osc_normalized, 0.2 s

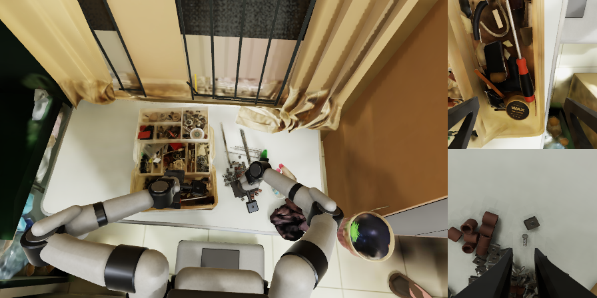R 372 -82 33, 0 -1 -100, -37 93 -1, 23. L 307 180 204, 1 0 -100, -100 0 -1, 89. Camera 63 1 1220, 39 1 -92, 6 -100 1

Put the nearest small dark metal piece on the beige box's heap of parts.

[-0.002, -0.002, -0.016, 0.000, 0.000, 0.000, 0.49, 0.000, 0.000, 0.000, 0.000, 0.000, 0.000, -0.98]
